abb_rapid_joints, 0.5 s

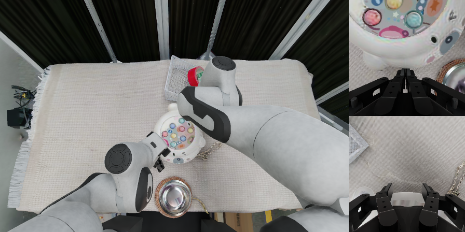R joints 8 23 9 -116 8 134 8, 542 -58 96, -14 13 -98, -67 -74 0, 51. L joints -15 -6 -14 -166 -36 172 4, 356 92 93, 17 -16 -97, -68 -73 0, 2. Camera 249 5 859, 35 4 -93, 9 -100 -1
T_ROB_R: MoveAbsJ [7.9,23.2,9.2,-116.5,8.0,133.6,8.0], vmax, fine, tool0;
T_ROB_R: g_MoveTo 50.8;
T_ROB_L: MoveAbsJ [-15.3,-5.7,-13.7,-165.9,-35.7,172.2,3.6], vmax, fine, tool0;
T_ROB_L: g_MoveTo 2.1;

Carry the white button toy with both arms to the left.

T_ROB_R: MoveAbsJ [17.1,27.8,12.6,-111.0,7.6,134.0,21.2], vmax, fine, tool0;
T_ROB_L: MoveAbsJ [-12.8,-11.9,1.7,-171.5,-45.2,169.5,30.8], vmax, fine, tool0;
T_ROB_L: g_MoveTo 2.0;
